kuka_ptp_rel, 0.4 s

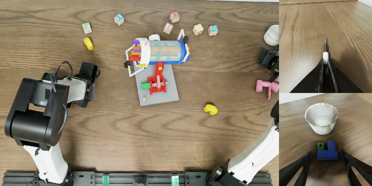R joints -34 130 78 7 -8 -8, 484 -539 20, 66 -27 -70, -37 -93 0, 73. L joints -11 113 48 -20 -55 -84, 321 330 14, 21 80 -57, 97 -25 0, 13. Camera 40 33 856, 32 -3 -95, 0 -100 4

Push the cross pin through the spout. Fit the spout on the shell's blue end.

R: PTP_REL {A1 0.00, A2 0.01, A3 -0.35, A4 0.16, A5 0.04, A6 0.02}
R: GRIP(74.1)
L: GRIP(0.0)
